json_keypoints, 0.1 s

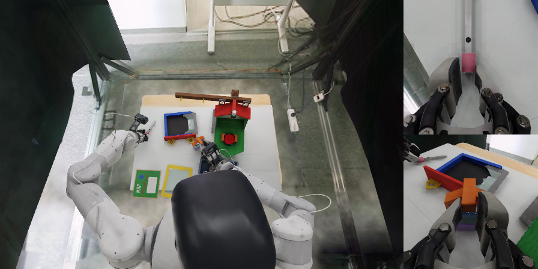R 458 27 102, 77 63 -11, 63 -78 1, 16. L 545 347 16, 49 -23 -84, -43 -90 0, 16. Camera 29 17 1239, 39 1 -92, 0 -100 -1
{"right": {"points": [365.4, -48.1, 115.1, 446.6, 41.1, 101.6, 469.4, 13.1, 101.8]}, "left": {"points": [486.5, 375.0, 117.3, 537.3, 330.8, 16.4, 552.8, 363.0, 16.5]}}

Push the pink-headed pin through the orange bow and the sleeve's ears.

{"right": {"points": [365.6, -48.3, 115.3, 451.9, 34.6, 101.7, 464.5, 19.1, 101.8]}, "left": {"points": [477.4, 369.8, 131.4, 530.9, 331.8, 30.4, 539.9, 349.6, 30.5]}}
